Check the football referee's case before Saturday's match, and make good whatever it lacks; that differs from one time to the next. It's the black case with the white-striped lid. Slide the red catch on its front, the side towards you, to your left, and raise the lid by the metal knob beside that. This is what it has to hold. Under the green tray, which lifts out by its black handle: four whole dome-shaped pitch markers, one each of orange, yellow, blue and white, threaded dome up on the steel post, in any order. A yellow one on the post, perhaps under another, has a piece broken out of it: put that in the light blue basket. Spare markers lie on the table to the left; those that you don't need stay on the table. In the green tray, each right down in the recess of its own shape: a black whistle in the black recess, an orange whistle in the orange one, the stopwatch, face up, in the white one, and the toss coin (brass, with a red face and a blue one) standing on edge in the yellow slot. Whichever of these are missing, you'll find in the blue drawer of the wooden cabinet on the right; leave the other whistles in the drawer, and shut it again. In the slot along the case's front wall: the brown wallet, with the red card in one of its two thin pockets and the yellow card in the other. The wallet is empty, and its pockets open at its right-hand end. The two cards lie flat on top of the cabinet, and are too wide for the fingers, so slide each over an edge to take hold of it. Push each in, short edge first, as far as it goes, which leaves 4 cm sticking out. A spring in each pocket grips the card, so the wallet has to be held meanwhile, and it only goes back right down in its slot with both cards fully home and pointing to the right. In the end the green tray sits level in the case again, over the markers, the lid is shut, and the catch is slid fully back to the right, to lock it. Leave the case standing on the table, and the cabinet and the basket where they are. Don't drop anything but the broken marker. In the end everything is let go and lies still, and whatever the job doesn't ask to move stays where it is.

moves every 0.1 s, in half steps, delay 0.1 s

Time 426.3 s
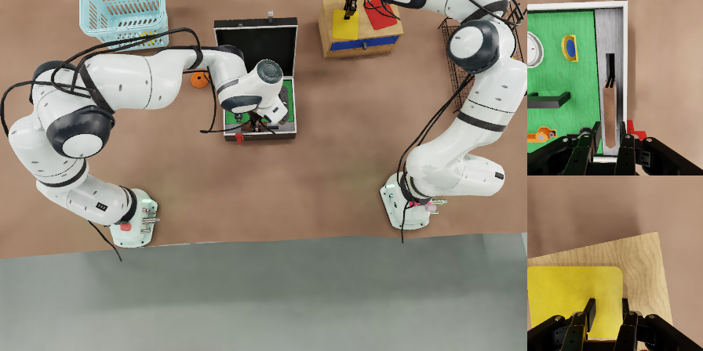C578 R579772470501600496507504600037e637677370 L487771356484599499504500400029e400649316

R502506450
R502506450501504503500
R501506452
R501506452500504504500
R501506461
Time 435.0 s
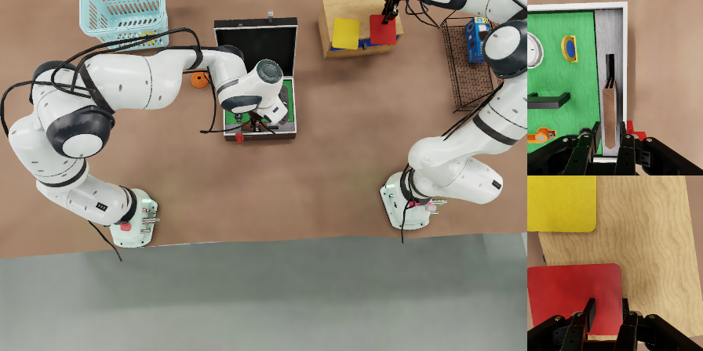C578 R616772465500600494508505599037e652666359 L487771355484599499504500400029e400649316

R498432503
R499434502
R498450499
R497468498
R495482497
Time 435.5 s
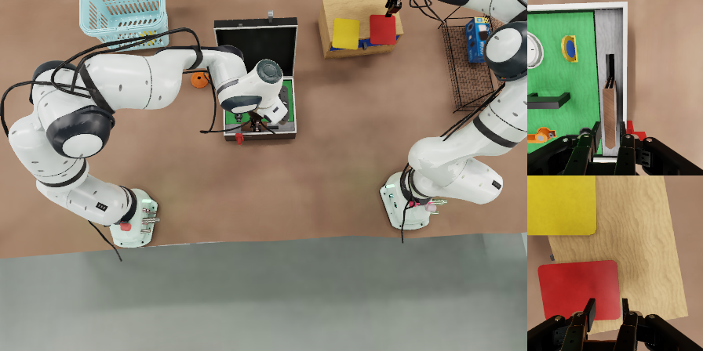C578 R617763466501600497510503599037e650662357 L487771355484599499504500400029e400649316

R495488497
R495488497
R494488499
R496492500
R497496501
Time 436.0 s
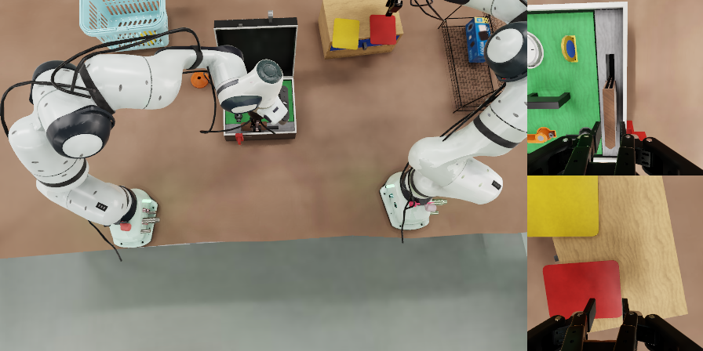C578 R616761465500600496511504599037e650662356 L487771355484599499504500400029e400649316

hold
hold
hold
R500498493498490492488 L499516502
R502492485498482485488 L496530502
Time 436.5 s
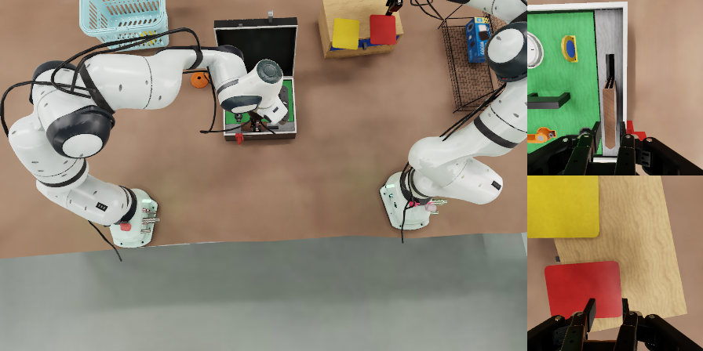C578 R616761465500600496511504599035e650662356 L487771355484599499504500400029e400649316

R506486475497472475491 L496546502
R511480471499464464500 L495556504
R514474466499460460500 L497554505
R516472463499458455500 L500546507
R518472459499456455500 L503540507
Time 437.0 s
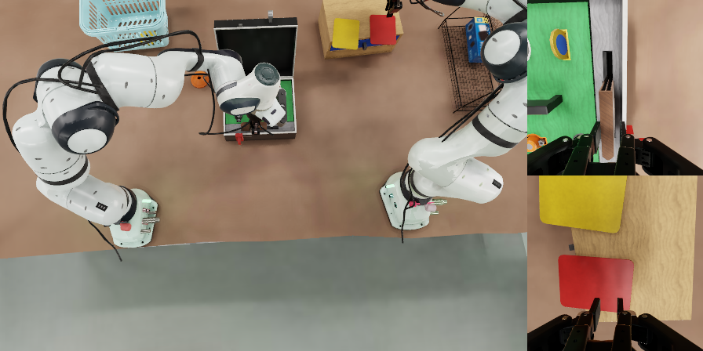C578 R615759461514599493495508600025e647660356 L486778355485599497504498400029e401650319

R522472457500456453500 L503534507
R523472458499456455500 L504526505506498501500
R526470457502456454500 L504516505506498501500
R523472458501456456500 L504510505506498501500
R522472457501456456500 L504506505508498502500
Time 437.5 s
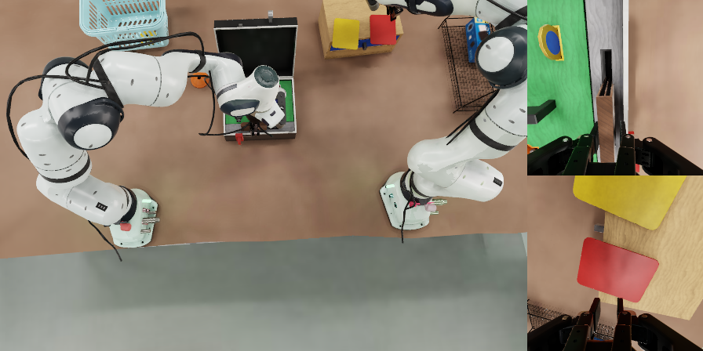C578 R616755454538593498472514595025e641656352 L486783355485599496504497400029e402652321

R517476457499456455500 L504506505508498502500
R514478457500456453500 L504506505508498502500
R507484458502456454500 L505504503506498501472
R504488458501456456500 L503504502503498499472
R500492458501456456500 L502502504500498500474
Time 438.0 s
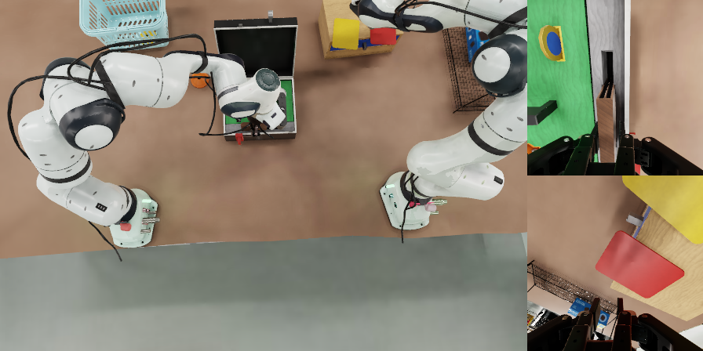C578 R617753446558581508453525585025e635651346 L486783356484599499504500400022e402653321

R497494458501456456500 L501502503500498500483
R492498460501454456500 L500490500500498500484
R487500459500454458500 L498478499500500500484
R485502460500454458500 L497468498
R483502462500454458500 L495456497
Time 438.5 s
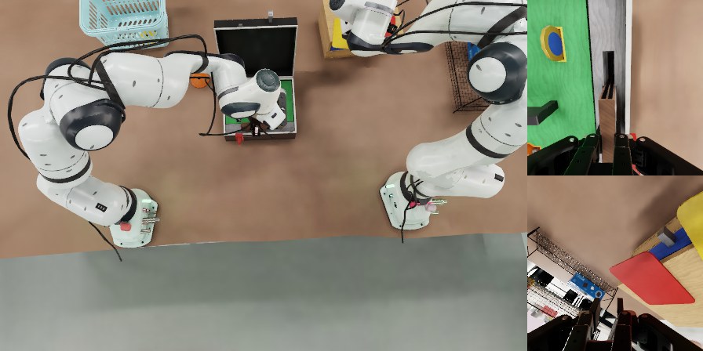C578 R614755439572566523441540571025e630648342 L487783356484599499505500400017e402652320

R482502464500454458500 L494444499
R481502462500454458500 L494436499
R478502463500454458500 L493430496
R477502465500454458500 L493428496
R474502465499454460500 L491428495
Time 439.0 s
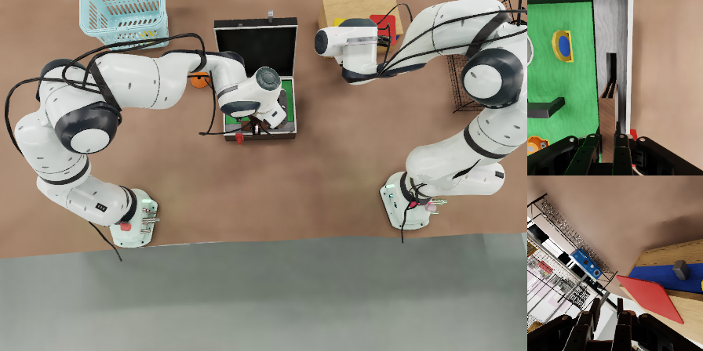C578 R611758431578548540437556554025e625648341 L487779356485599501505502400017e401651318

R472504464499452460500e469492478 L491430495
R469508467498452461500e468496483 L491432495495502501490
R468508469499452460500 L490434494493504500490
R465508474499454460500 L490426494493504500490
R459512479498454461500 L489418495493504500490
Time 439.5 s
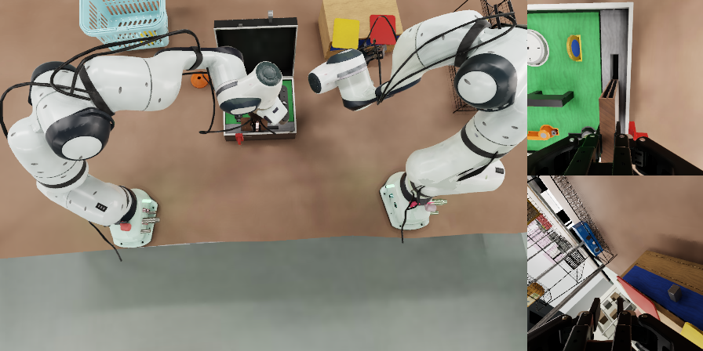C578 R606759424575531559441572536025e621648340 L487771356485599502506503400017e399648314

R450520486498454461500 L491402495495504501490
R445526490497454463500 L491390495495504501490
R439532496495454462500 L499388495492514502490
R434536497495454462500 L505394496490522501490
R429538501495454462500 L516422500490536501490
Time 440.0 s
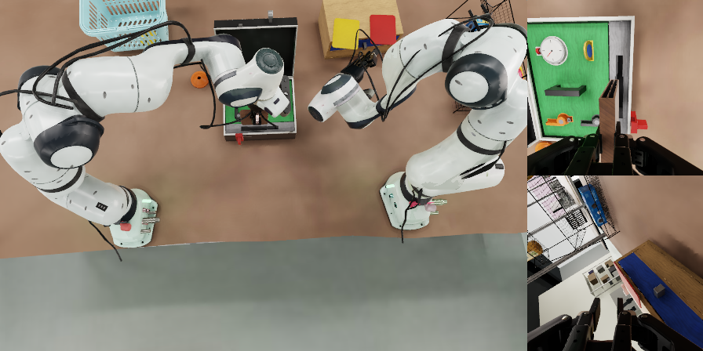C578 R598761421562515577453586521025e616651343 L488756358485599503505504400017e397645310

R423540502495454462500 L526448504488546500490
R423540502495456462500 L531470507488554500490
R421540503495456462500 L535482512487558502490
R422540501495456462500 L538488518489560503490
R420540500493454461500 L542488523489562503490
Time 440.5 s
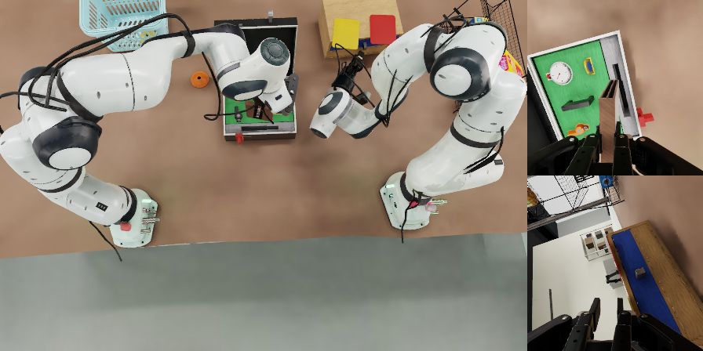C578 R586766422544505590471595509025e611657349 L493749360487599505479502402017e397645310

R430538507493454461500 L545488523492562502490
R441536513493454461500 L545486523492562502490
R461530521496458465500 L545486523492562502490
R476528528495462469500e497500498 L545484523491562504490
R485526517495472478500e496496495 L545484523491562504490
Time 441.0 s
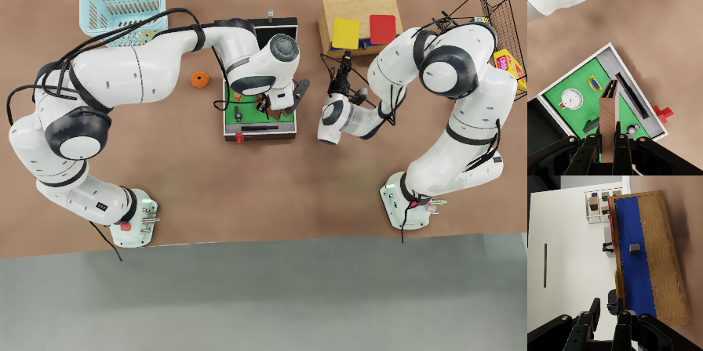C578 R577770425522499598493600503025e609660352 L501748365490599508447502415017e401649316

R485522505494480487500 L546484521492562502490
R480516495493486493500 L546486521492562502490
R477514491493488496500 L546486521492562502490
R480514490494488499500 L545484523492562502490
R484512492494488499500 L545484523492560502490
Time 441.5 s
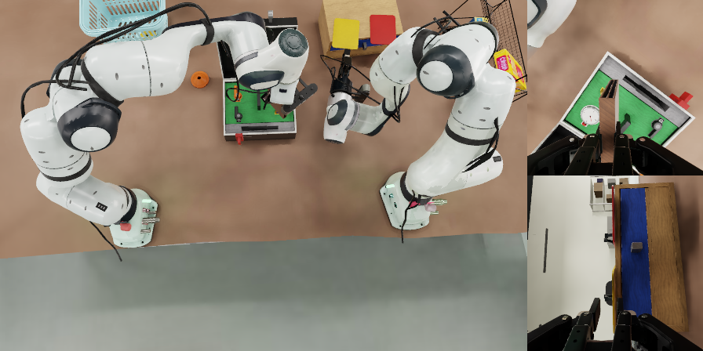C578 R577771428516498599499600502025e609661352 L509747370494599510421501439017e404654321

R488508493496490500500 L544484524492560502490
R494502494498494499500 L544484524492562502490
R498498496 L546484524492562502490
L545484523492560502490
L533484518493546503490
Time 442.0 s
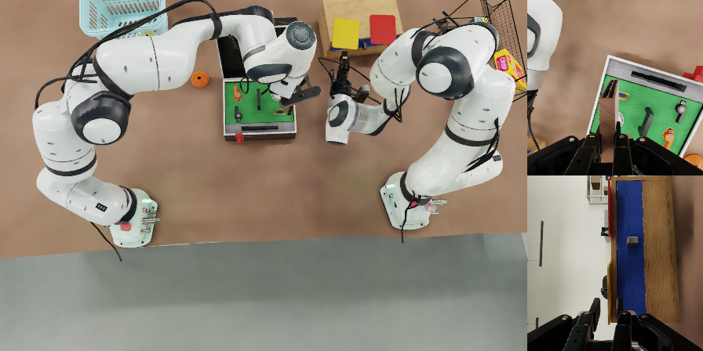C578 R575773427512500599500600500025e608660351 L517747374498599510405501469017e408659325

L528484515493540503490
L525484513493536503490
L523484512493536503490
L520484513493532503490
L519484511493530503490
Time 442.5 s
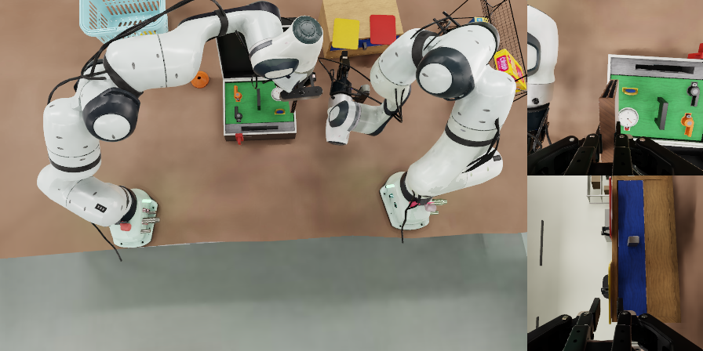C578 R575772427511500599500600500025e608660351 L522746377499600510400500490017e411663328

L516484512495530501490
L517484510495530501490
L513484510495526501490
L507484507495518501490
L502484504496514502490
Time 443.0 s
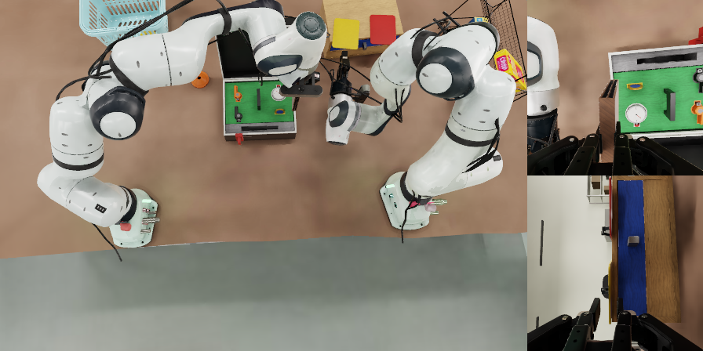C578 R575772427511500599500600500025e608660351 L526746379501600509400501503017e413666330

L499484502496510502490
L497484501495508504490
L497484501495508504490
L499486502496506502490
L501492503
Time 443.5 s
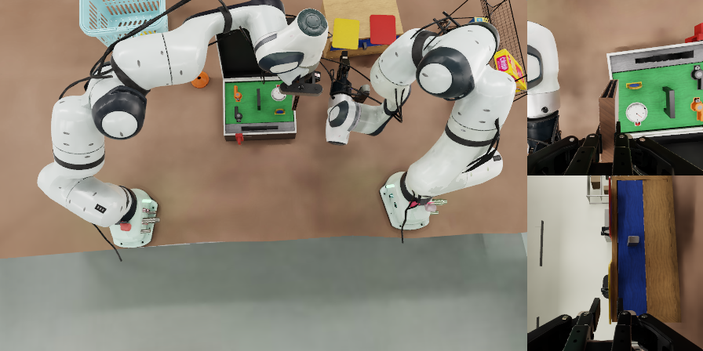C578 R575772427511500599500600500025e608660351 L526745379500600508400500507017e414668330

hold
hold
hold
hold
hold
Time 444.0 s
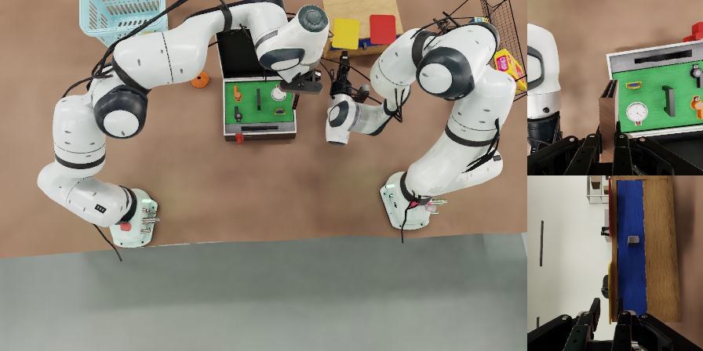C578 R575772427511500599500600500025e608660351 L526744379500600506400500508017e414668331

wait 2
R503502511
R503500523
R504500533
R503502537
R502506539
R502508539
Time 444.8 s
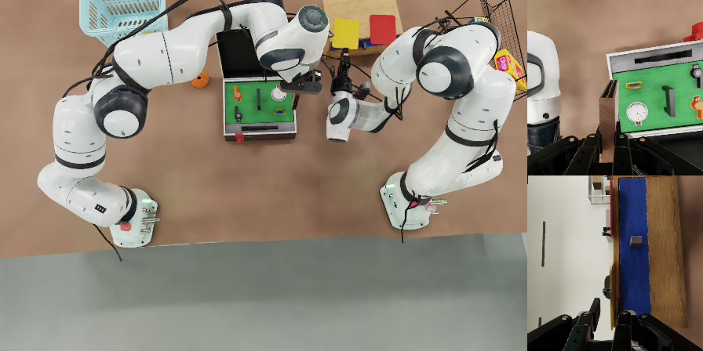C578 R576772430512498599500600502025e609660352 L526744379500600506400500509017e414669331

R500508538
R500508535
R500506535
R500506535
R498506527495500497500
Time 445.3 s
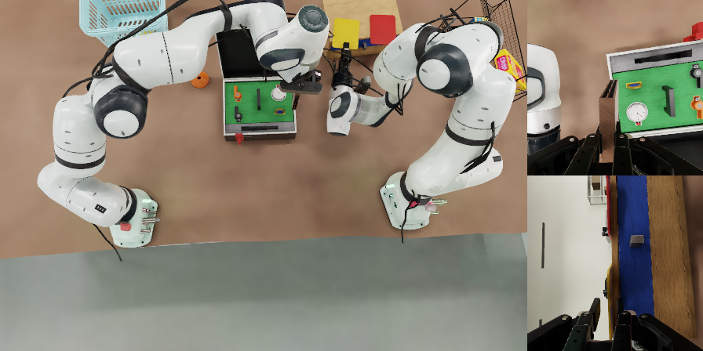C578 R577772436512498599498600502025e610661353 L526744379500600506400500509017e414669331

R496506518496500495500
R495506511496500495500
R494506506496500495500
R494506506496500495476
R494504506496500495476
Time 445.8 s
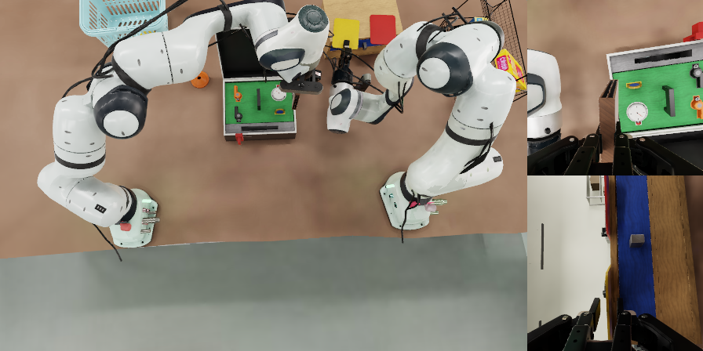C578 R577772438512499599498600501023e610661354 L526744379500600506400500509017e414668331

R496502507496500495479
R498502503498500496488
hold
hold
hold
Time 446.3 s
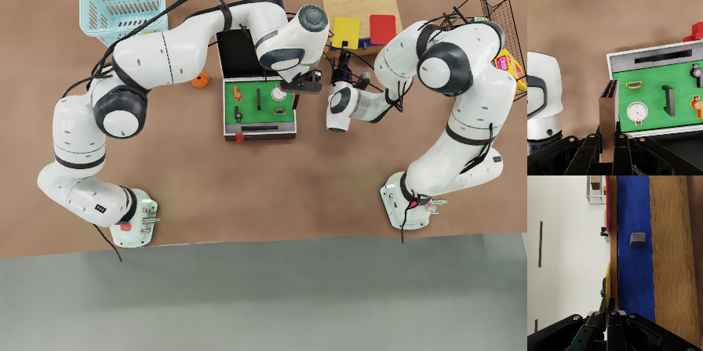C578 R576772439512500599500600500004e611661354 L526744379500600507400500509017e414668331

hold
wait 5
R497482489
R496462479
R488452455501500510497
R485444432504502516497
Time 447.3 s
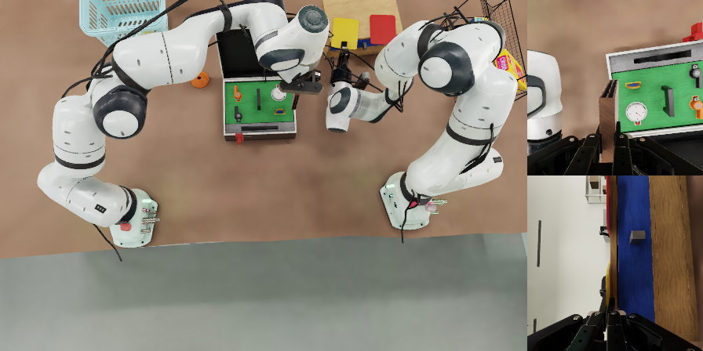C578 R575772438511501599500600499004e611660353 L526744379500600507400499508017e414668331

R482442414506504525497
R483444405508506529497
R484446403511506532497
R485444402515508533497e466468437
R484446403517508534497e465472439
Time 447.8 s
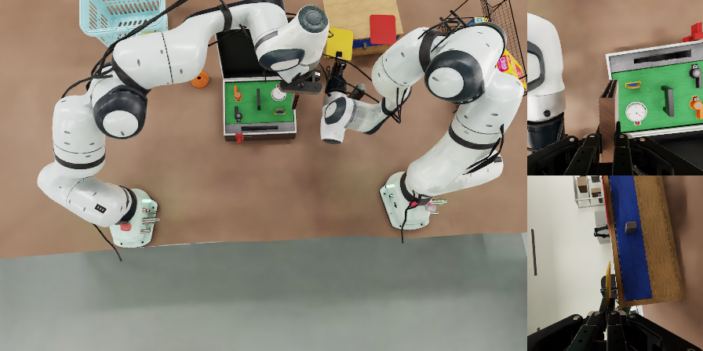C578 R569769424512505599487599496004e609656347 L526744379500600507400499508017e414668331

R482444402517508534497
R479444403518508536497
R483444405518508536497
R484446408518508536497
R485446409517508534497
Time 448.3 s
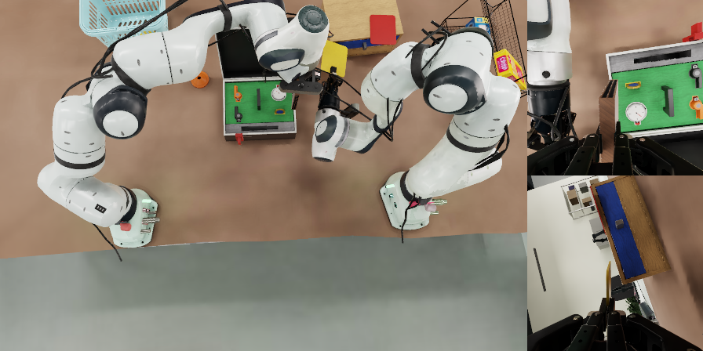C578 R562766406515505599468595500004e603654340 L526744379500600507400499508017e414668331

R485448409517508534497
R484448408518508536497
R484448408518508536497
R481450409518508536497
R480452410517510538497
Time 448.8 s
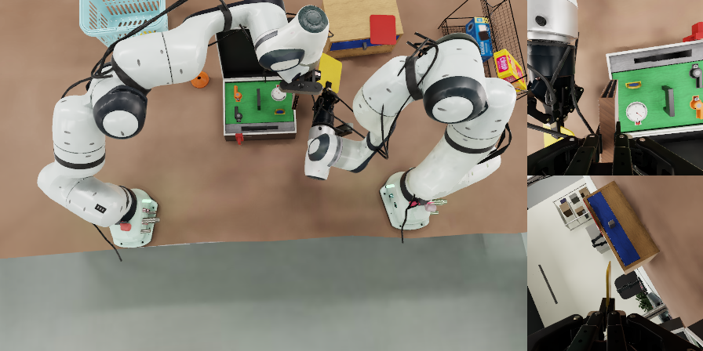C578 R556762389516505599450587503004e599653335 L526744379500600507400500508017e414668331

R480454410517510538497
R478456409517512538497e466502460
R478460409514512539497e464506464
R477464407514512539497
R477464407514512539497
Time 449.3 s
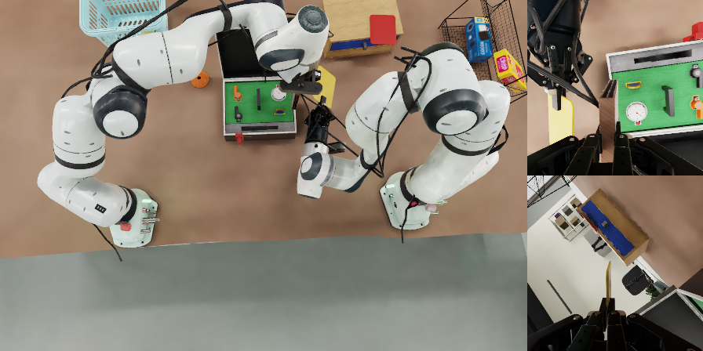C578 R549757373517505598433574508004e594653329 L526744379500600507400500508017e414668331

R479466408514514539497
R479468408514514539497
R479468408514514539497
R480468406514514539497
R480470406514514539497
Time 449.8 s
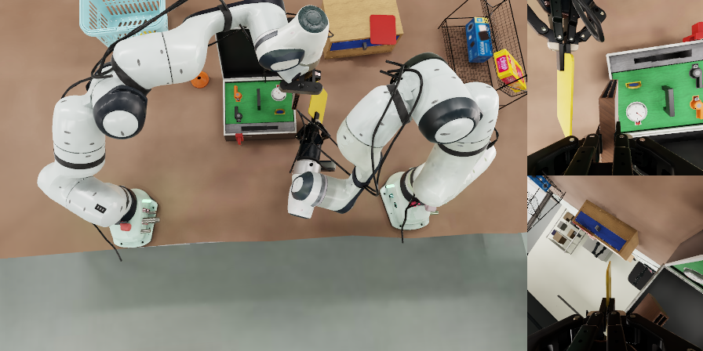C578 R542754356519507598419557512004e588654325 L526744379500600507400500508017e414668331

R479470403514514539497
R479470403514514539497e454522460
R479468403514514539497e456522457
R481468404514514539497
R480466406515514540497
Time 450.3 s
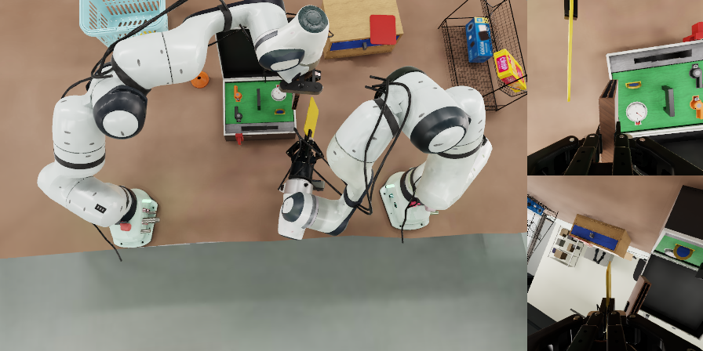C578 R536751339520509597409538516004e582657319 L526744379500600507400500508017e414668331

R479468408515516540497
R479470408515516540497
R464474429514516539497
R451476449514516539497
R445480490513516532497
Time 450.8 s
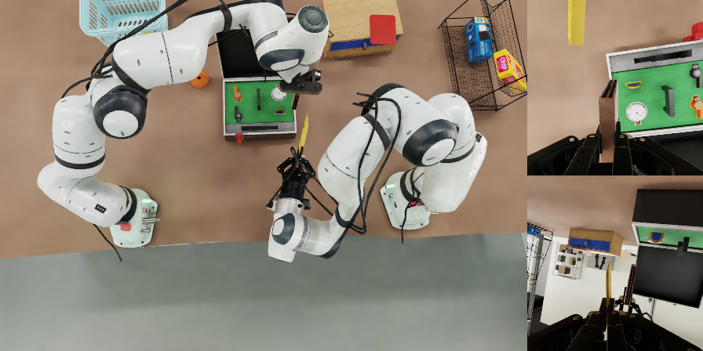C578 R527747324521512597403515519004e576661313 L526744379500600507400500508017e414668331

R448486520513514524497
R461488530515512518497
R476492535513510513497
R490492531513508510497
R497490528511506509497
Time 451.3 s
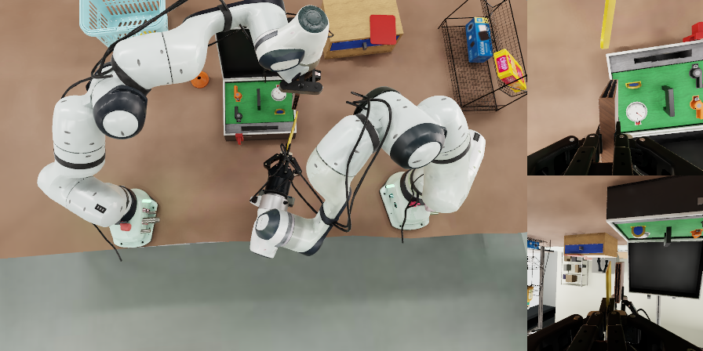C578 R518747328525513596403504524004e573665313 L526744379500600507400500508017e414668331

R500488526509504508497
R502488515509504508497
R503490514507502507497
R506492513507502507497
R507492516506502506497
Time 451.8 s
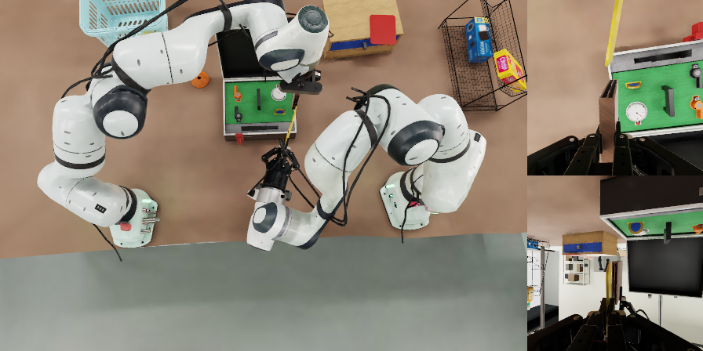C578 R517747332526512596403502526004e573665315 L526744379500600507400500508017e414668331

R507492519507502504497
R509492520507502504497
R511490513507500504497e508486486
R509490508507500504497e508486484
R510486504510498504497
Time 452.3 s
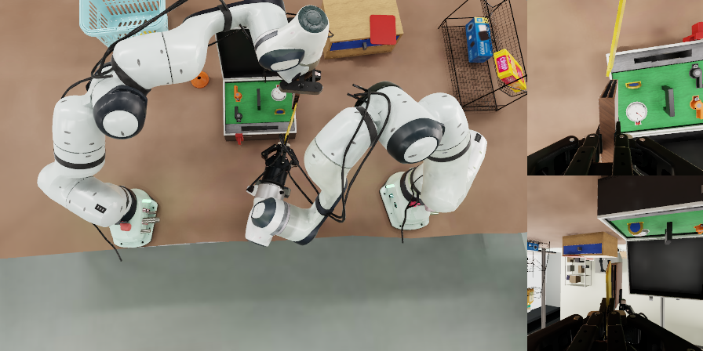C578 R517748335527513595404501527004e573665316 L526744379500600507400500508017e414668331

R509482501510498504497
R508478498510498504497
R509478496510498504497
R508478495509498505497
R508482498507500504497
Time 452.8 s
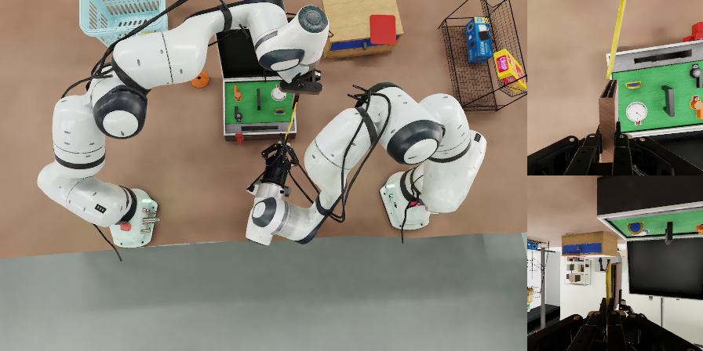C578 R517748336526511596404501526004e573665315 L526744379500600507400500508017e414668331

R507488500
R507496500
R507502500
R505506499
R504506498
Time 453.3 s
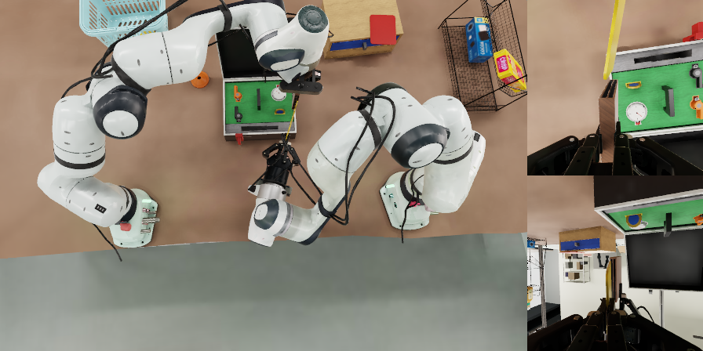C578 R518745336525509596403498526004e574663314 L526744379500600507400500508017e414668331

R501504498
R501504498
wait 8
R498502499498500499497
R500502500498498496497
R502502501499498495497
R502502501498496492497
R502502504496496491497
R502500504497496489497
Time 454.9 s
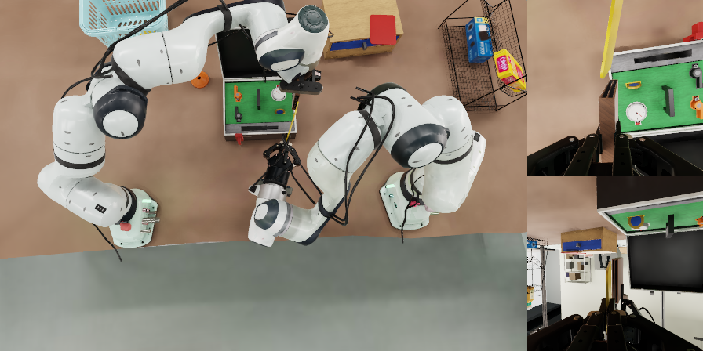C578 R518746335526509596404499526004e574663314 L526744379500600507400500508017e414668331

R503498507497496489497
R503498507497494489497
R505498508497494489497
R505496508497494489497
R504496509497494489497
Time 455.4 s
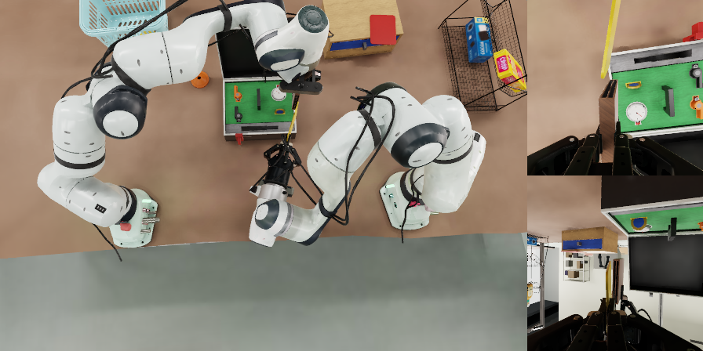C578 R519746335526509596403503526004e574663314 L526744379500600507400500508017e414668331

R502494508497492489497
R502494508499492490497
R499492509498494492497
R499492509500494493497
R498490508499494495497
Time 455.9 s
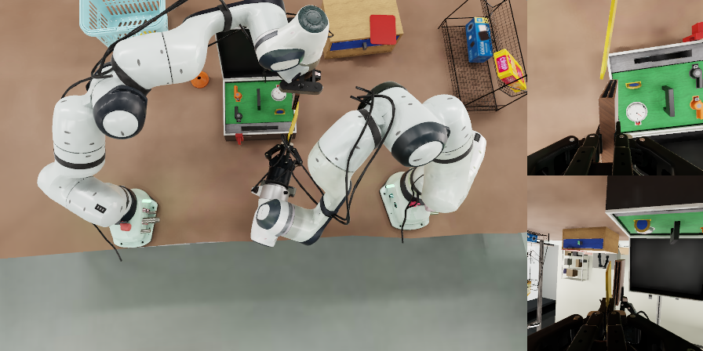C578 R520747335525509596403507525004e575663314 L526744379500600507400500508017e414668331

R497490512499494497497
R496490514
R498492515
R498494515
R499496513
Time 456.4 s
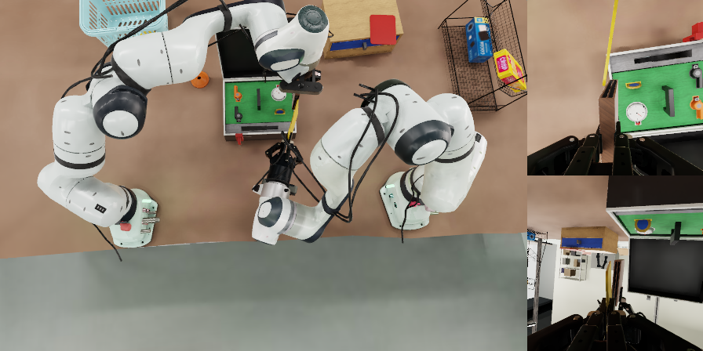C578 R520746337524510597403509523004e576662315 L526744379500600507400500508017e414668331

R497496512
R495496511
R496496510
R496496510
R496496510
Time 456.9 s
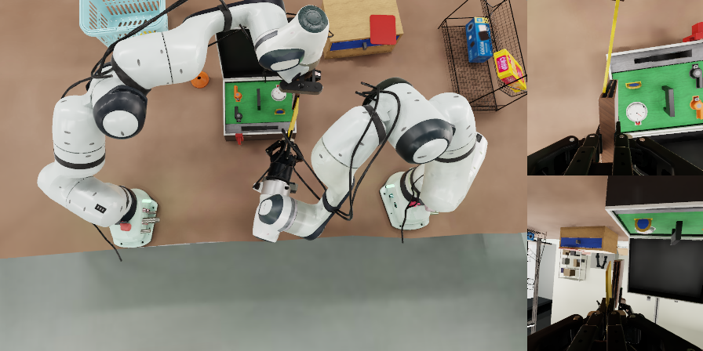C578 R520747339524510597403509523004e577661316 L526744379500600507400500508017e414668331

R495494509
R496494507
R496494507
R496494507
R494494506
R491494506
R491496506
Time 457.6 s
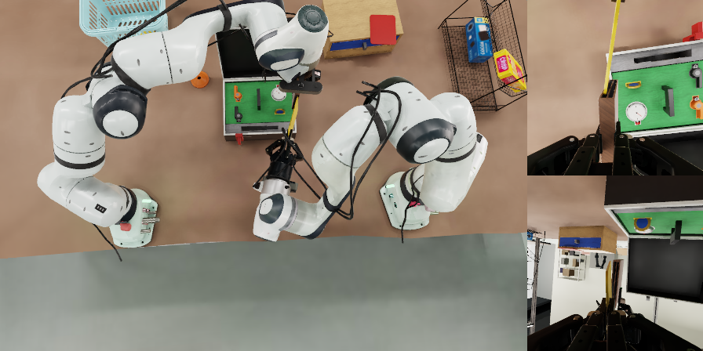C578 R520746340523510597403509523004e577661316 L526744379500600507400500508017e414668331

R490498505
R488498504
R485498505
R484498504
R482498506
R481498505
R478498505
R478498505
R478498505
R482498506503498499497
R486500508503496499497
R490500508503494499497 L500502496
R495500509502492501497 L501502494
R499500509502490501497 L503502495
R503498511502490501497 L503500495
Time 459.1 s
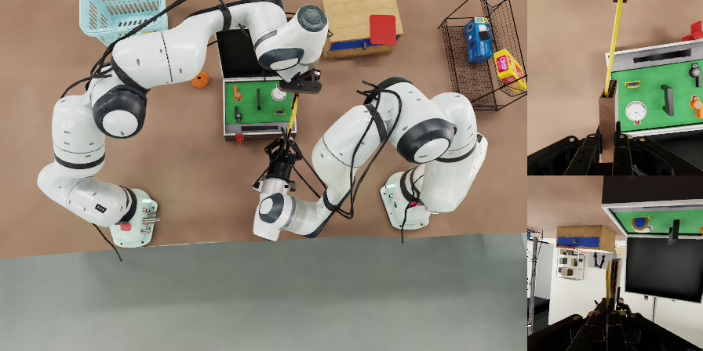C578 R519746340522509597403509521004e577661316 L525744380500600507400500508017e414668331

R504496512502490501497 L503498495
R506496513502490501497 L505498496
R509496515501490503497 L505498496
R511496516501490503497 L505498496
R508496517502492504497 L505498496
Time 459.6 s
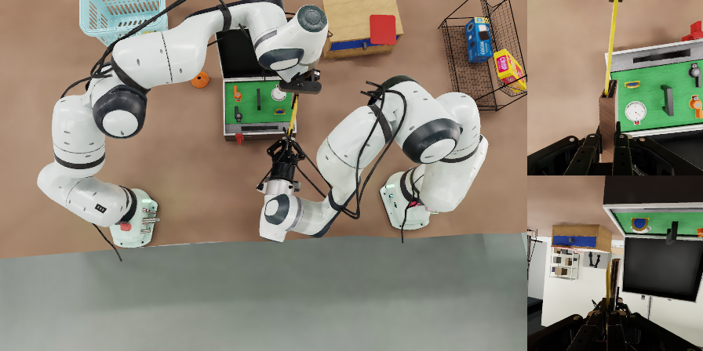C578 R520747340518509598402510517004e579659315 L525745380500600507400499508017e414668331

R506498518503494502497 L506498494
R504498516 L506498494
R503498518 L506498494
R501496517 L506498494
R501496517 L506498494
